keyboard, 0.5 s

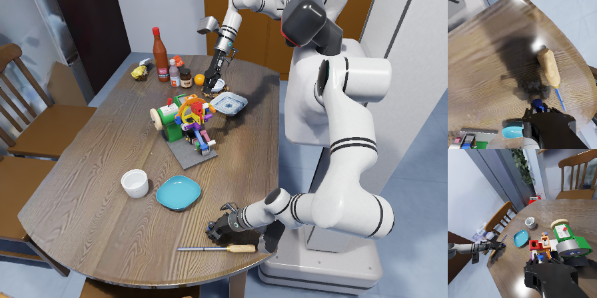R -65 548 838, -37 71 -60, -47 42 78, 21. L -44 784 433, -52 80 28, -51 -3 -86, 27. Camera 807, -1 71 70, 100 1 0

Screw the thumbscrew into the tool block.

R> d1 r39 s80 k9 q1 l11 z12 L> r46 w9 i8 q2 l4 x27
